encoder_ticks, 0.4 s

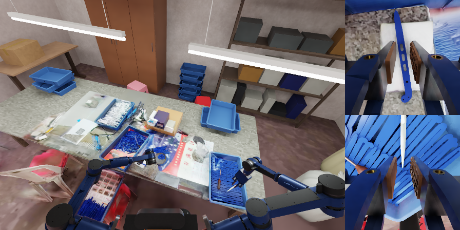R joints -23 -8 -117 -73 -60 -96, 317 -541 127, -7 12 -99, -87 -49 0, 17. L joints 12 84 -57 -68 82 -129, 542 226 50, 21 35 -91, 85 -52 0, 18. Camera -105 -18 1298, 71 -3 -71, -1 -100 3
1782,1956,713,1222,1370,954,17,2181,3004,1394,1274,2976,580,18

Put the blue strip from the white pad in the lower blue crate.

1782,1956,713,1222,1370,954,17,2185,3010,1405,1275,2973,578,14
